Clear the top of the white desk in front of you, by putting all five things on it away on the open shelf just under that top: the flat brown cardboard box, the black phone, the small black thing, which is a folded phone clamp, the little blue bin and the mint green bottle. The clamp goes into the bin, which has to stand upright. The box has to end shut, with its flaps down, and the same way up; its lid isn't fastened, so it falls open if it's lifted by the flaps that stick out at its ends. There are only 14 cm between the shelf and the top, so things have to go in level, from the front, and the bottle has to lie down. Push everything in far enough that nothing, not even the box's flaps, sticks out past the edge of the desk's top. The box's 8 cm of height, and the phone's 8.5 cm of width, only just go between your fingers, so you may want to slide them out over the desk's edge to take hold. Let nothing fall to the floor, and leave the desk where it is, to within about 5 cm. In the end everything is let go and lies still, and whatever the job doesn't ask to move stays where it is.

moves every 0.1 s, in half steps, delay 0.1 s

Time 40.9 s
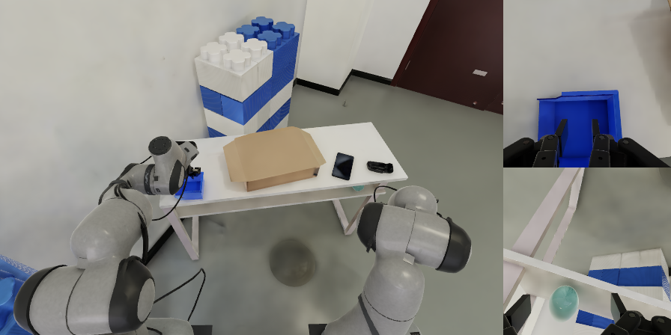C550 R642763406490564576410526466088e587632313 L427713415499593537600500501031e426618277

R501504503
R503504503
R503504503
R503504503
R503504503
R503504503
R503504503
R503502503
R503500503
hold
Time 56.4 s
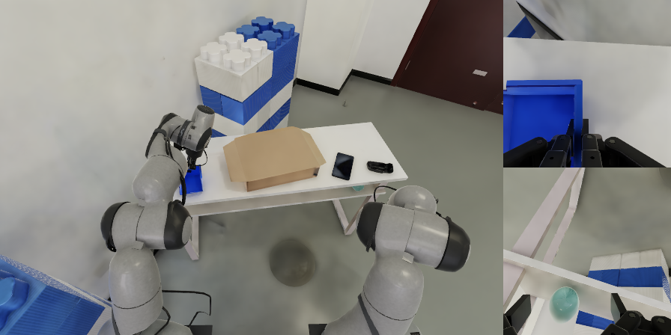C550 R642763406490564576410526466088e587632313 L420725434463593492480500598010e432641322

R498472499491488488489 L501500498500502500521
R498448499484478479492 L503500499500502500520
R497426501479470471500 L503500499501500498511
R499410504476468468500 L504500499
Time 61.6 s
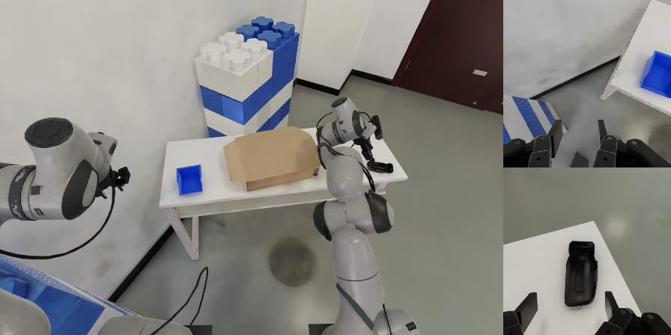C550 R640717449562577488481500402077e570662340 L392652355478593528583502556044e415630224

R501500496 L514486490501512492500
L515488495501510492500
L517490500501508492500
L518492502501508492500
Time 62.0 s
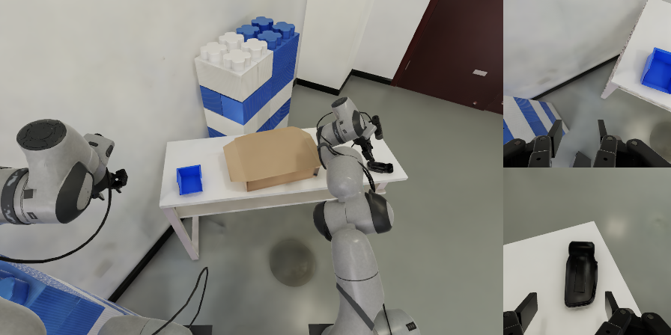C550 R640717449562577488481500402077e570662340 L392651353479593529584502554044e415631223

L519492505500508494500
L519492505500508494500
L516492504500506494500
L508492503
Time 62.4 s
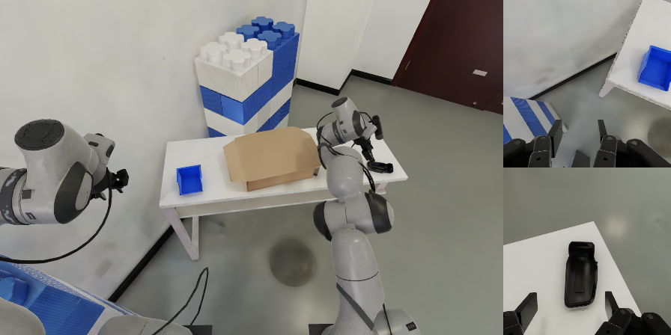C550 R640717449562577488481500402077e570662340 L393651353481594529585501552044e414631223

L501494503
hold
hold
hold
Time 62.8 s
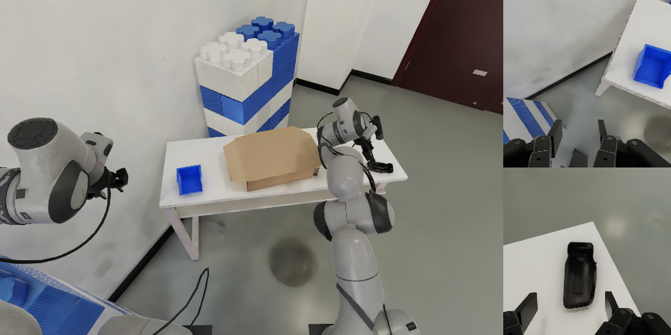C550 R640717449562578488480500402077e570662340 L394650353483594530586499551044e414631223

R496500501
R497502503
R497502503
hold
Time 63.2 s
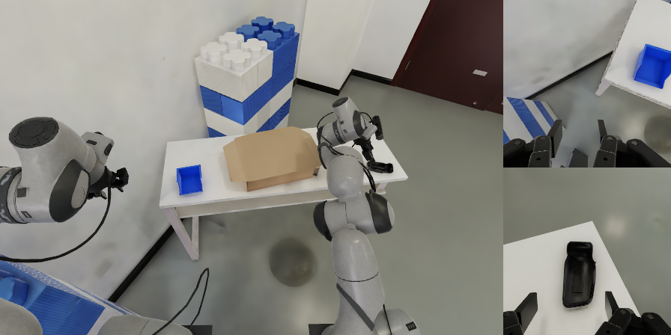C550 R640717449562578488480500402077e570661340 L394650354483594529586499551044e414631223

hold
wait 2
R512520496
R521538489500502500500
R531556484
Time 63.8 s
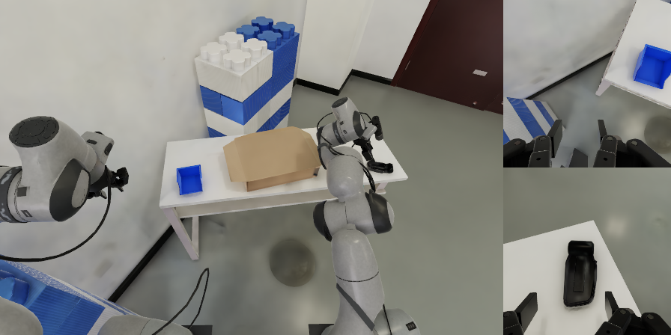C550 R640719449562578488481500402077e570661340 L394650354483594529586499551044e414630223

R537562479
R540560483
R544556484
R540544489
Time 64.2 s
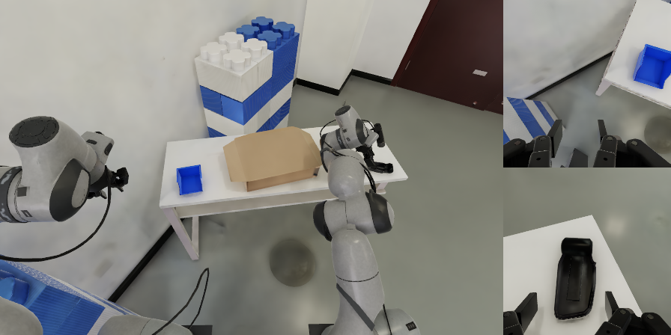C550 R645728447561578488481500402077e570661340 L394650354483594529586499551044e414630223

R535534491
R527520497
R519512500
R511506504
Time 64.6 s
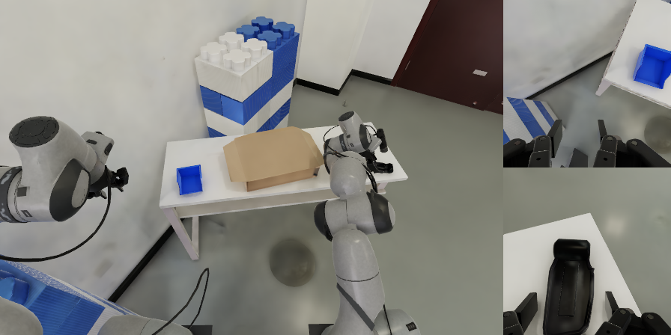C550 R649733445561578487481499402077e571661340 L394650354483594529586499551044e414630223

R509502505
R509502505501504498460
R509502505501504498460
R509502505501504498460
